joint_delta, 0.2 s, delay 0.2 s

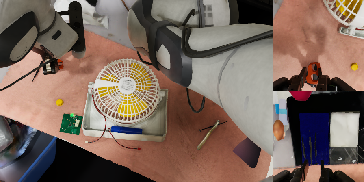R joints 43 43 -12 -93 12 134 34, 585 65 49, 0 -1 -100, -16 -99 1, 28. L joints 31 18 -23 -145 20 159 52, 455 333 31, -1 -2 -100, -89 -45 1, 27. Camera 153 48 867, 34 8 -94, 32 -95 4

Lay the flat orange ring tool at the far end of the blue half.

R525350481298491553516501 L506465423561464407566474
